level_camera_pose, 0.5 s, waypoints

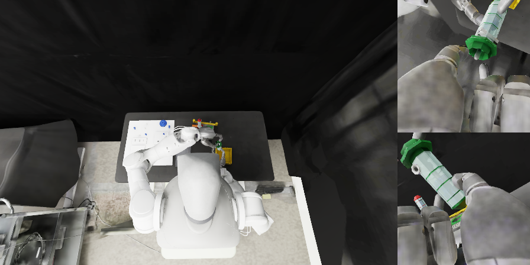R 134 1091 320, 20 -62 76, 91 -18 -38, 27, tips -40 -78 197, -39 -113 197, -19 -77 100, 0 -79 94, 19 -84 81. L 115 1007 331, 53 79 -30, 60 -11 79, 30, tips -44 79 196, -41 116 197, -17 76 101, 2 78 95, 22 81 85. Camera 1268, -1 93 37, 100 1 0
R534773330520438576591482462027t500500500i500500500m500500500r500500500l500500500 L529752333553579470560489579030t500500500i500500500m500500500r500500500l500500500

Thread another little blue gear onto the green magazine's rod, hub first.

R534773330520438576591482462000 L528747333554579470560489579033t500501500i500499500
